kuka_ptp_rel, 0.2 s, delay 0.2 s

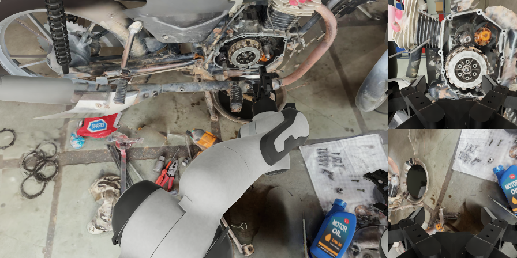R joints -7 -61 -47 -161 -17 133 -12, 291 -459 437, 55 10 -83, -75 -38 -55, 85. L joints -43 24 2 -106 126 126 -96, 675 -194 448, 100 2 0, 0 2 -100, 85. Camera 79 53 1233, 46 -3 -89, -3 -100 2

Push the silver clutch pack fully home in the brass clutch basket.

L: PTP_REL {A1 0.01, A2 0.14, A3 0.00, A4 0.04, A5 0.09, A6 -0.19, A7 -0.29}
L: GRIP(85.0)
